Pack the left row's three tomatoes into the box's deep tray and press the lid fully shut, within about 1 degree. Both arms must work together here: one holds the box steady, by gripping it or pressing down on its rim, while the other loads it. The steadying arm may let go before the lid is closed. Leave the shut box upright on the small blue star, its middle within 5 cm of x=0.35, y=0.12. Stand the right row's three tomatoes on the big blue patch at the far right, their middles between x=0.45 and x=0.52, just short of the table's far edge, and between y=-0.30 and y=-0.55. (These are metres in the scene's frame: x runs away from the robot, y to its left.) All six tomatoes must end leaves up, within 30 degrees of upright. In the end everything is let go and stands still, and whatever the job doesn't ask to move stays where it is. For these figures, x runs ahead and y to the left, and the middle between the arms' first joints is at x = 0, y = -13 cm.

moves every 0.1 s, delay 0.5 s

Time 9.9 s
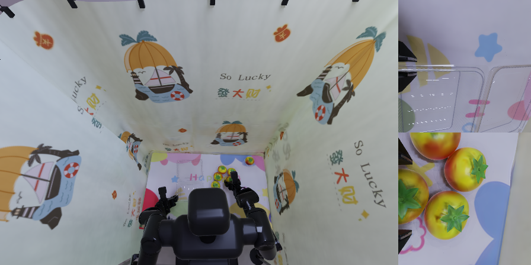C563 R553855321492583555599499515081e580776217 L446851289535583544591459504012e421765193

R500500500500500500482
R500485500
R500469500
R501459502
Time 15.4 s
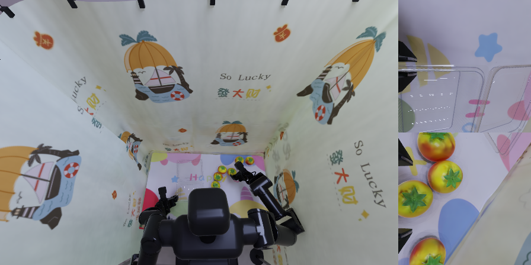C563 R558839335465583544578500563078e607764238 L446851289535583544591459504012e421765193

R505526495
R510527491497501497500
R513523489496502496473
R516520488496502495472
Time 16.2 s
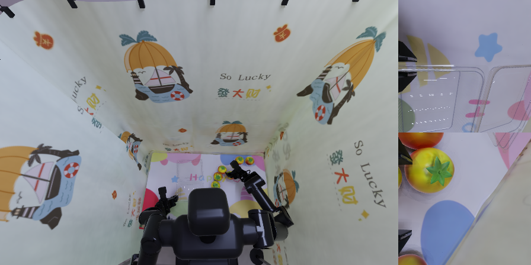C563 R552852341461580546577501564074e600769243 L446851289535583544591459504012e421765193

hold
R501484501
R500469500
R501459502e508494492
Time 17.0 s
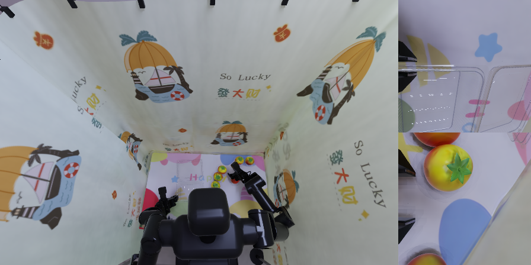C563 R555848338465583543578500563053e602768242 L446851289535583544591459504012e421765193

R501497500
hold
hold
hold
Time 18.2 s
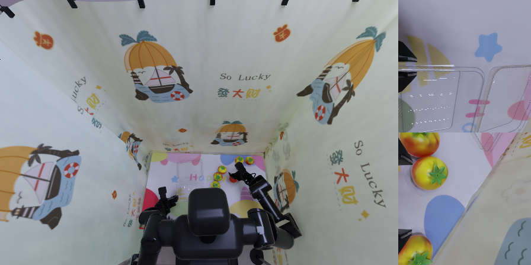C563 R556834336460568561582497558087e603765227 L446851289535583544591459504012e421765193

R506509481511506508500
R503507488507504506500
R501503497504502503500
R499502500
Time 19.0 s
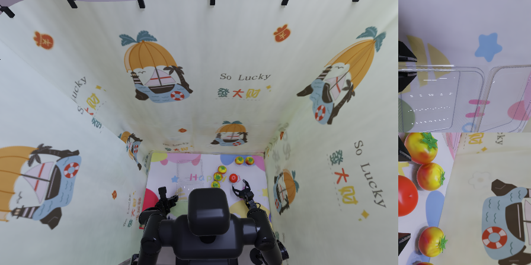C563 R563840316463522590592500538087e585771209 L446851289535583544591459504012e421765193

R496510506
R493520511
R492524516
R492524517
R493519516
R494513516e495508527
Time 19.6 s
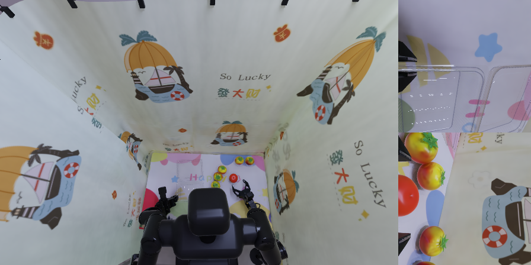C563 R562843318462522590592500539087e582773213 L446851289535583544591459504012e421765193

R495509514e499505523
R495507512
R498504508500499500462
R500501504500500500462
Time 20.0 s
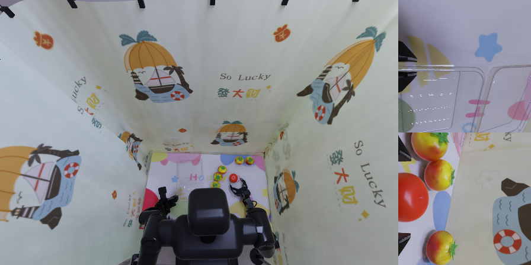C563 R559851323462522590592500539087e578778222 L446851289535583544591459504012e421765193

R501500501500500500472
R500500500500500500479
R501501500500500500479
R501500500500500500480
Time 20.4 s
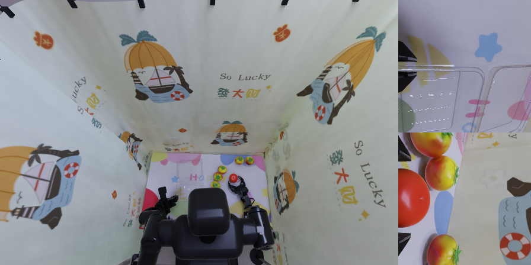C563 R557854327462522590592500539078e576780229 L446851289535583544591459504012e421765193

R500483500
R500465500
R501464497
R501471496
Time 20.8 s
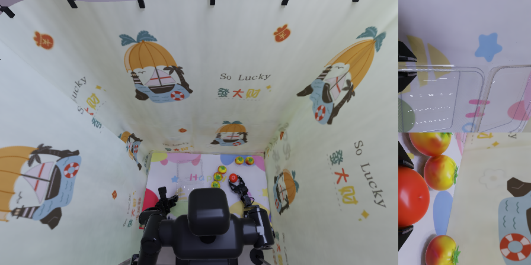C563 R557854327462522590592500539071e578779227 L446851289535583544591459504012e421765193

R502486497
R502495498
R502501499
R502500500
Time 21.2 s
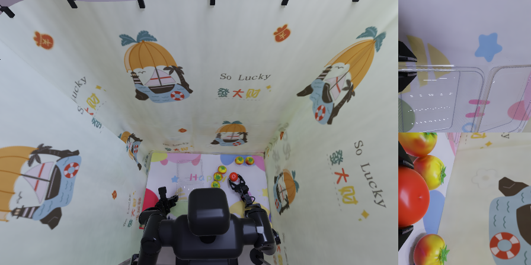C563 R557844328461522590592500540071e582776221 L446851289535583544591459504012e421765193

R502500501
R502500501
R502500500
hold
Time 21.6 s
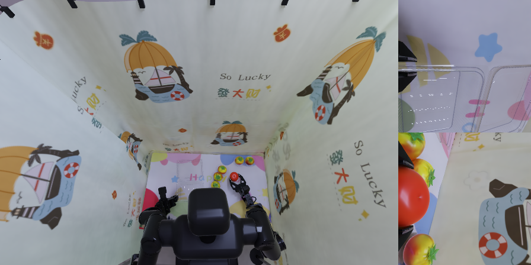C563 R557840327461522590592500540071e585774217 L446851289535583544591459504012e421765193

hold
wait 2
R500500501500497493490
R501501502501494485490
R500499503503490479490
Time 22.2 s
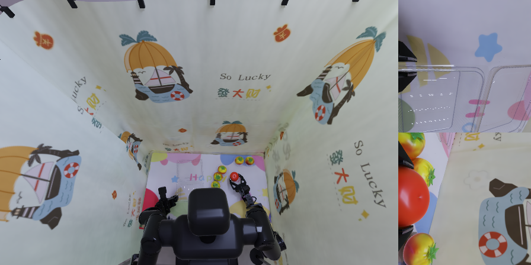C563 R557840327461522590592500540071e587773217 L446851289535583544591459504012e421765193

R500500502504487476490
R500499503504487474490
R500499503504487474490
R498498502504486474490
R499499502503487474490
R499498503503487474490
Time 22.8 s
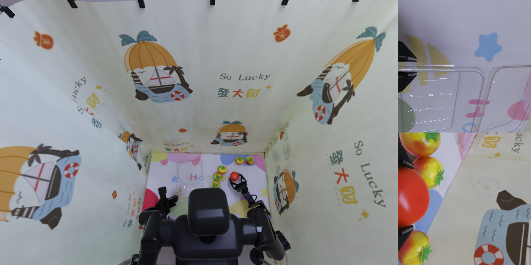C563 R558841328458531585582473550071e592770218 L446851289535583544591459504012e421765193

R498499502504486474490
R498499502504486474490e509494504
R498499502503487474490e507495505
R499498504504488475490
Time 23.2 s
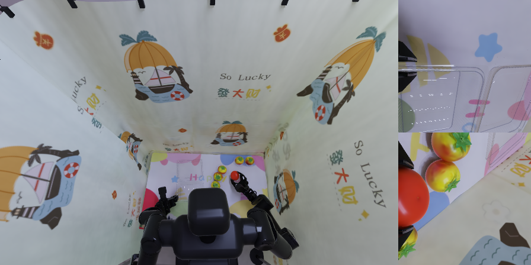C563 R559841330458545579555443562071e601766219 L446851289535583544591459504012e421765193

R498498504504487475490
R498499503503487474490
R497499503503487474490
R497499504504486475490
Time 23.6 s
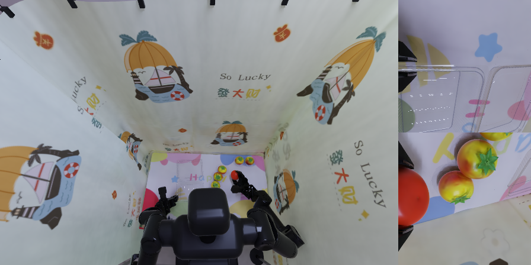C563 R559842330464558573516427566071e606762222 L446851289535583544591459504012e421765193

R498499504504486475490
R499500504503487474490
R498500504503487474490
R498500505504487474490
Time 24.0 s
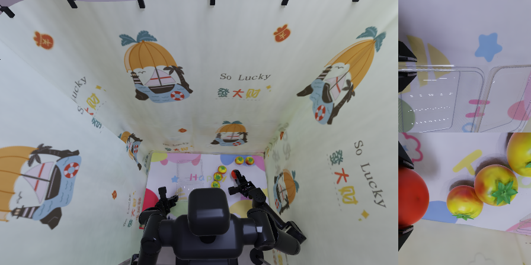C563 R560842331477568569469427561071e609761226 L446851289535583544591459504012e421765193

R499500504504487474490
R499502503503488476490
R500502504503489478490
R499502504503490481490
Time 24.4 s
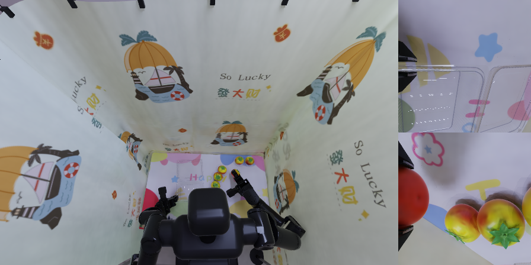C563 R561842332490572569437442551071e610761231 L446851289535583544591459504012e421765193

R498502503502492484490
R498503502502492485490
R498503503502492484490
R499507502502493486490
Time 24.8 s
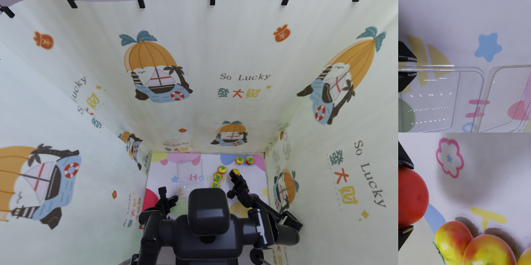C563 R561843334504570571412468536071e609762236 L446851289535583544591459504012e421765193

R498509503502494488490
R499517500501497493490
R497523500
R498522500
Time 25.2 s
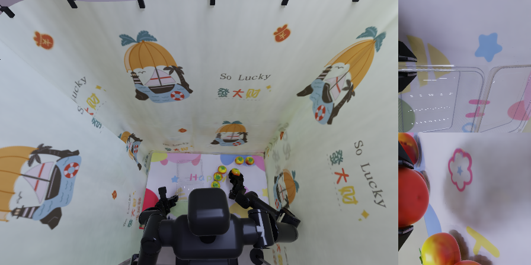C563 R562844335512567574404490524071e608763240 L446851289535583544591459504012e421765193

R498516500
R498507501500500500516
R498503500499500500516
R498502499499500500513
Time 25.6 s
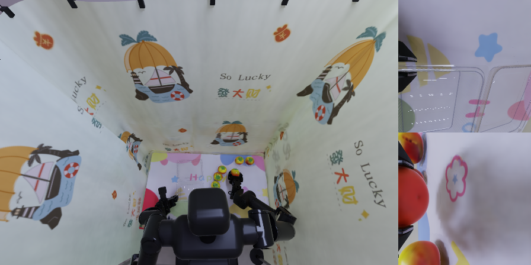C563 R562852335515564575402500519071e604766242 L446851289535583544591459504012e421765193

R498500500
R497500500
R498500500
hold
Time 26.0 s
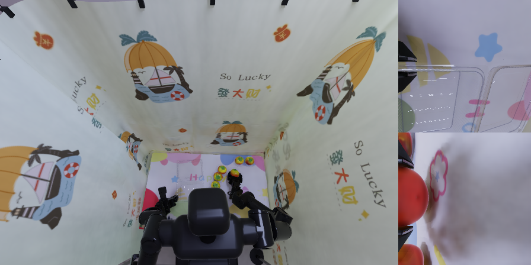C563 R562855335515564575402501520082e602768242 L446851289535583544591459504012e421765193

R500484500
R500469500
R500466501500501502500
R501471499500504504500
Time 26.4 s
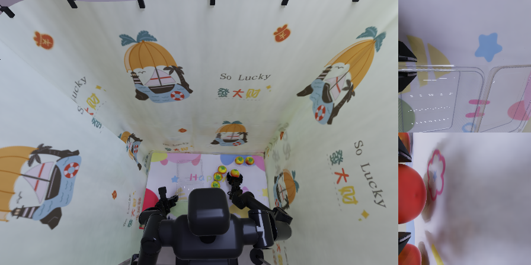C563 R562855335515564575402500520085e603767242 L446851289535583544591459504012e421765193

R501480497498510510500
R501486496497516515500
R502490496497519518500
R500493494497520520500
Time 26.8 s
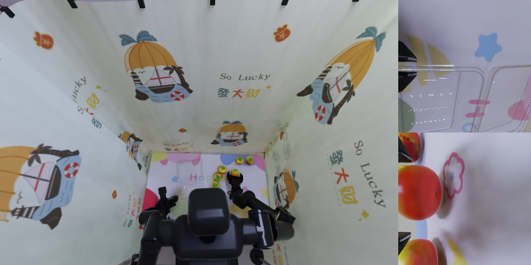C563 R561846335515565575402499520085e606765241 L446851289535583544591459504012e421765193

R501495494496521520500
R500496494496521520500
R500497495496521520500
R500498494496521520500
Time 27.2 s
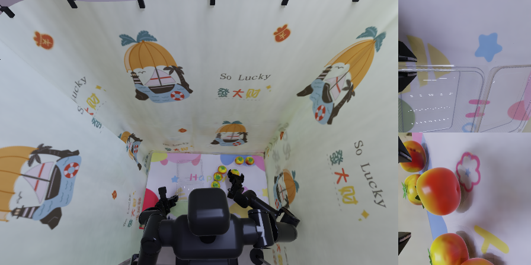C563 R562839334517570569410482540085e607764239 L446851289535583544591459504012e421765193

R501498494496522519500
R501499494496522519500
R500499495496521520500
R501499495496521520500
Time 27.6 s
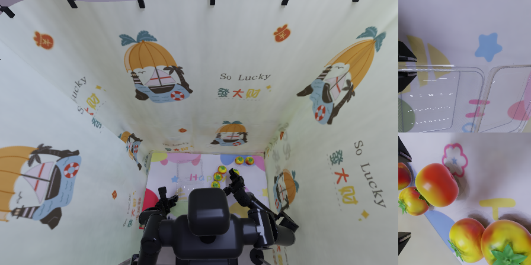C563 R562837332514578560435461566085e604766233 L446851289535583544591459504012e421765193

R501498495497521520500
R501499495497521520500
R502499495496522520500
R502499496496522519500
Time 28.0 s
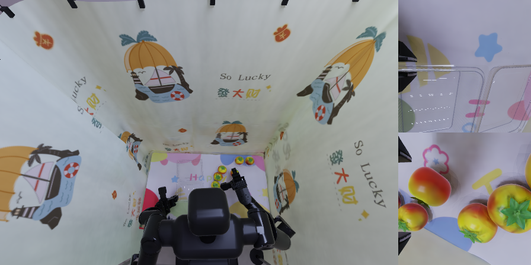C563 R562837330509585552472452583085e598770228 L446851289535583544591459504012e421765193

R501499496497521519500
R501499495497521520500
R502499495496522520500
R503498496496522519500e483504493
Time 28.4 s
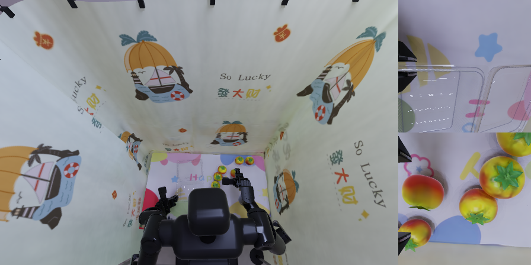C563 R562837327498589546513454588085e590773222 L446851289535583544591459504012e421765193

R502498498498513511500e495501497
R503499500500504502500
hold
hold
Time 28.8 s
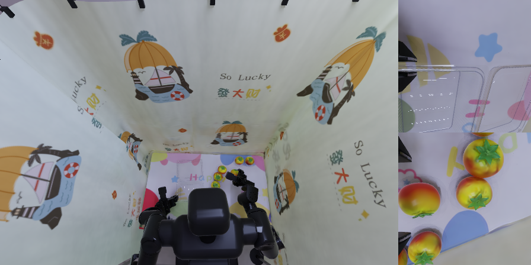C563 R561837325484588544555470578085e581775218 L446851289535583544591459504012e421765193

hold
R500500497498509509500
R500500495497517517500
R503499496497518517500e487502495
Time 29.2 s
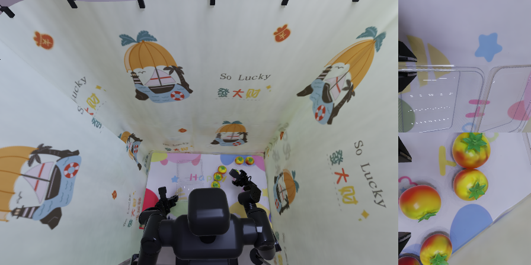C563 R562836325483588545562474574085e577776217 L446851289535583544591459504012e421765193

R503499497497517515500e495500497
R503498499498512510500
R502499499499508506500
R501499499499504503500
Re508498500
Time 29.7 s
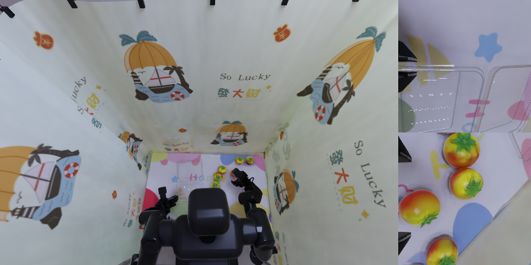C563 R561837324474585546578490562085e573777215 L446851289535583544591459504012e421765193

Re509498500
hold
hold
hold
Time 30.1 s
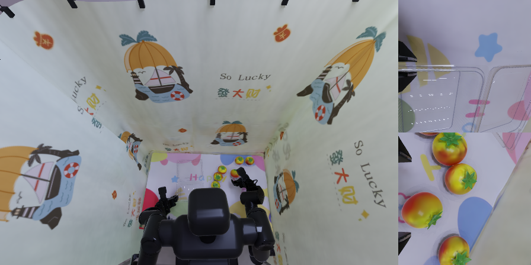C563 R562836323471583548586500551085e572777215 L446851289535583544591459504012e421765193

hold
hold
R503501505492499502500
R505502509484500504500
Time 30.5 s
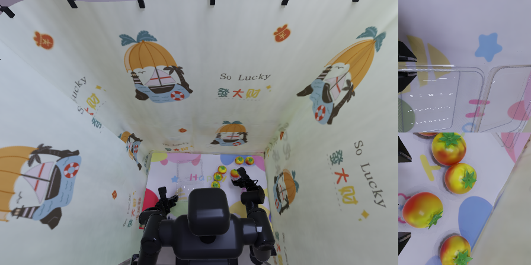C563 R562836323472583548586500551085e574777219 L446851289535583544591459504012e421765193

R508499521479500504500
R508499524475499505500
R511498528473500505500
R511498528473500504500
R511498525476500503500
R510497523479500503500
R508498517485500502500
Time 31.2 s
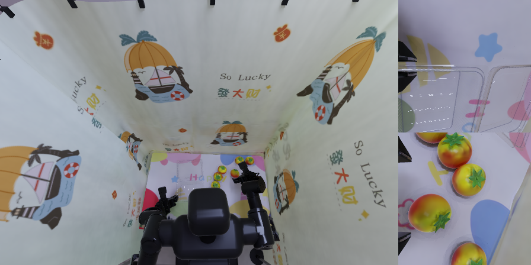C563 R563839325463591518584525548085e583776239 L446851289535583544591459504012e421765193

R507498513490500501500
R503499506495500501500
R501499504
R498499501
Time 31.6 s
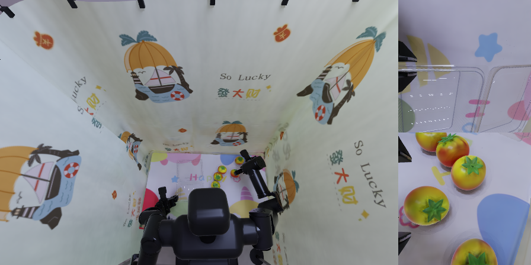C563 R566839332455588484581548534085e591768268 L446851289535583544591459504012e421765193

R498499501
R498499501
R498499501
hold
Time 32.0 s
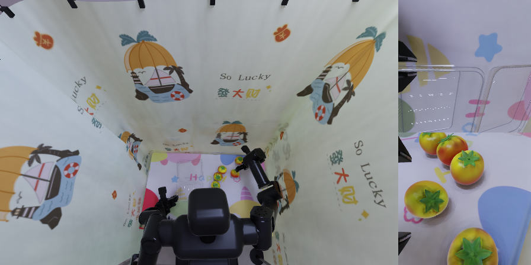C563 R569839335454586476581551529085e590763279 L446851289535583544591459504012e421765193

hold
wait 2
R494515496
R488530492
R486535488
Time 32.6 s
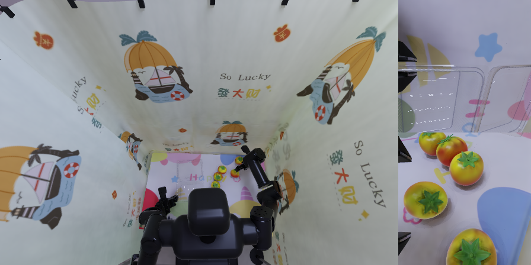C563 R568839336454586477580551530085e588764279 L446851289535583544591459504012e421765193

R487533489
R490525492
R491518493
R497509497500500499466
R500504499500500499466
R502501500500500499475
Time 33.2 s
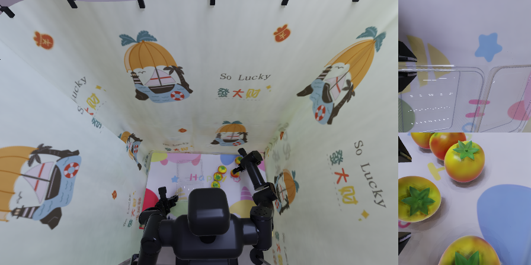C563 R563851333454586477580552530085e583767278 L446851289535583544591459504012e421765193

R501501500500500500484
R501501500500500500484
R501501499500500499484
R501486499
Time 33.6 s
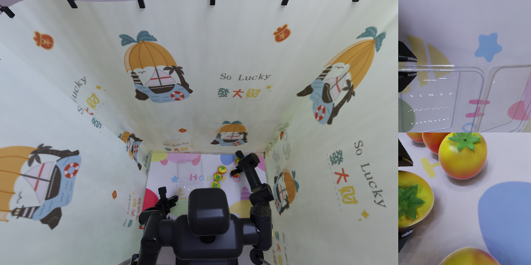C563 R561855331454585476580552530068e580768278 L446851289535583544591459504012e421765193

R501470500
R503461502
R503459501
R502469500
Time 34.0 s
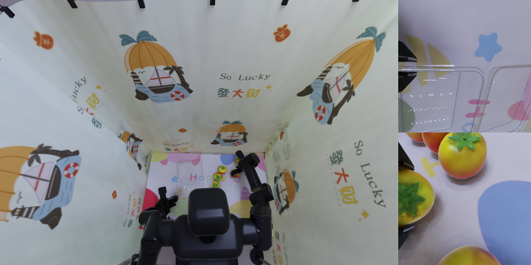C563 R560854331454585476580552529068e581768278 L446851289535583544591459504012e421765193

R502478501
R499492498
hold
hold
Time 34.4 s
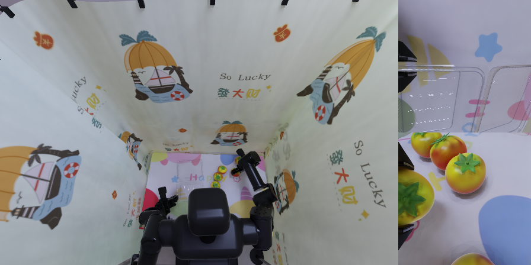C563 R560841331454585476580552529068e585767276 L446851289535583544591459504012e421765193

hold
hold
R497500508507497501490
R493500516514493501490
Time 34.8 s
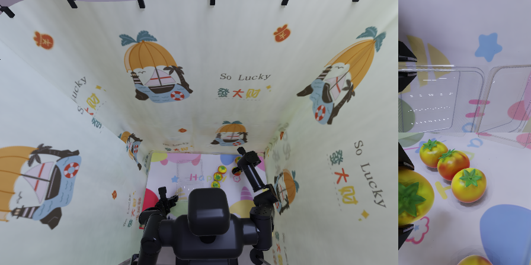C563 R561835331455586476581551530068e585768274 L446851289535583544591459504012e421765193

R489500524520491501490
R487500529524489501490
R486499530525488502490e494511480
R486500529525488502490e497509480
R488500529525488501490
R487501528524489502490
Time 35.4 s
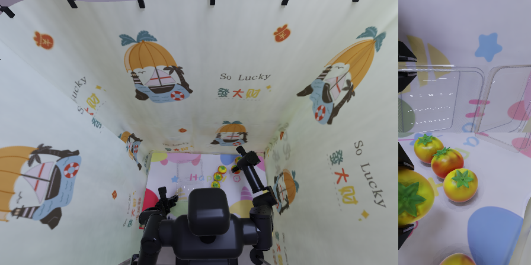C563 R558836340457590491576541550068e583771270 L446851289535583544591459504012e421765193

R489506524520491502490
R491512519517492501490
R495527511510495500490
R497539505505498500490e501498505
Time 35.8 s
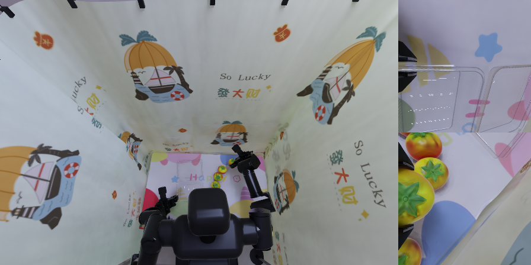C563 R554835352456589514566521572068e580775264 L446851289535583544591459504012e421765193

R499537501e502497508
R501531500
R502523501
R499517501
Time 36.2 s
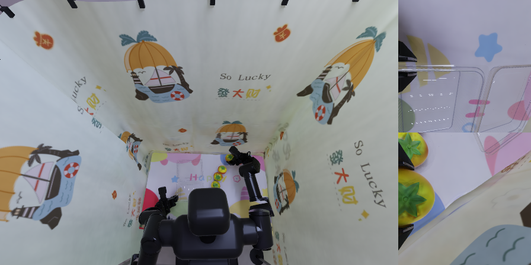C563 R550840361453583531556501583068e579777260 L446851289535583544591459504012e421765193

R499508501500500501514
R499501501500500501508
R499499502500500500505
R499499501
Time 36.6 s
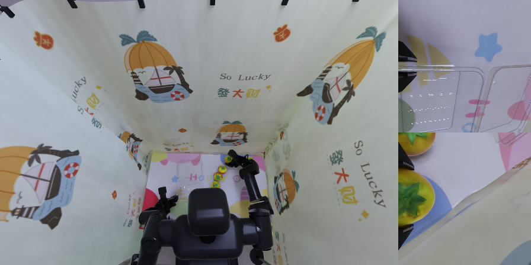C563 R550855361453582532556499583068e578776262 L446851289535583544591459504012e421765193

hold
hold
hold
hold
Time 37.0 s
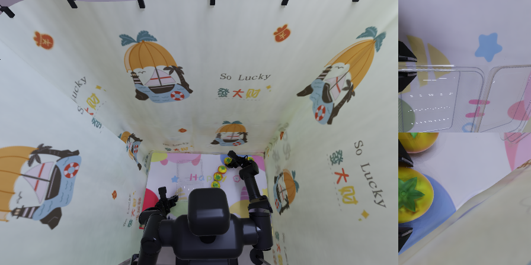C563 R550856361453582532556500583076e577776263 L446851289535583544591459504012e421765193

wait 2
R500484500
R500468500
R500460497502501501507
R499459491503503501507
R492473474505508503505
R485485461507513505500e497510439
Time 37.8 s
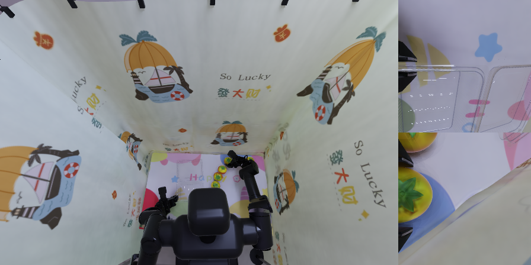C563 R549854361452582531556501583075e578776262 L446851289535583544591459504012e421765193

R478498445507517508500e488508422
R476500439508518509500
R475502436508518509500
R476502436508518509500
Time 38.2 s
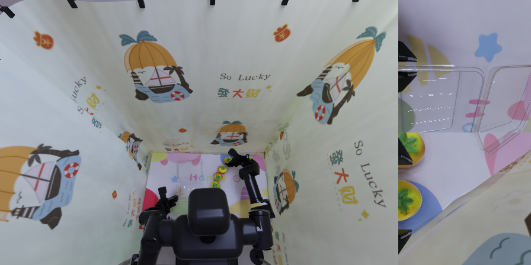C563 R548837359453579539561497579081e578778250 L446851289535583544591459504012e421765193

R476502437508519509500e481472425
R477503436507519509500e489466435
R477504442505514507500
R480505450504512507500
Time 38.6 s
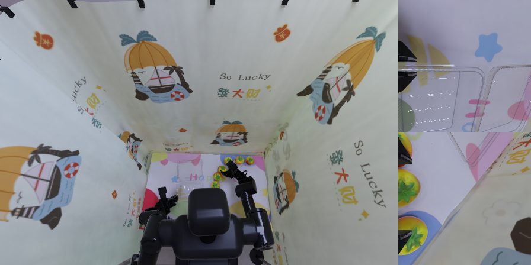C563 R537835338458567561579495561081e571778221 L446851289535583544591459504012e421765193

R486503465503509505500e503483480
R490504474501506503500e514491490
R494501488
R497502494
